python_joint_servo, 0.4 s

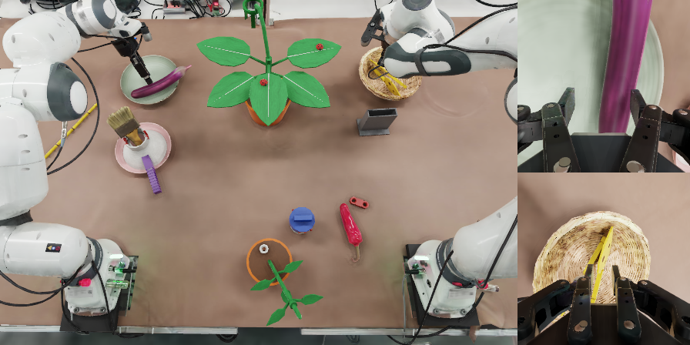R joints 0 27 12 -107 -32 146 -24, 690 -419 133, 29 -17 -94, 82 -47 34, 24. L joints -4 54 4 -68 -21 102 69, 664 448 55, -32 -30 -90, -81 -42 42, 55. Camera -84 17 1053, 35 1 -94, 0 -100 -1
right.servo_j([-0.006, 0.479, 0.202, -1.872, -0.562, 2.544, -0.425])
right.gripper.move(0.024)
left.servo_j([-0.072, 0.944, 0.074, -1.181, -0.370, 1.788, 1.210])
left.gripper.move(0.055)

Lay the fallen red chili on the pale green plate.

right.gripper.move(0.023)
left.servo_j([-0.071, 0.880, 0.088, -1.184, -0.373, 1.729, 1.191])
